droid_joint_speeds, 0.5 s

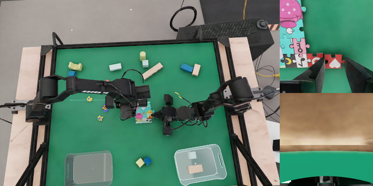R joints 11 116 21 68 15 8, -25 -73 10, 10 90 -43, -99 12 0, 0. L joints 5 126 93 -57 -1 94, 36 49 15, 1 1 -100, 0 100 1, 25. Camera -204 -12 971, 29 0 -96, -5 -100 -1

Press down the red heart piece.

[0.00, 0.00, 0.00, 0.00, 0.00, 0.00, 1.00, 0.00, 0.00, 0.00, 0.00, 0.00, -0.01, 0.50]
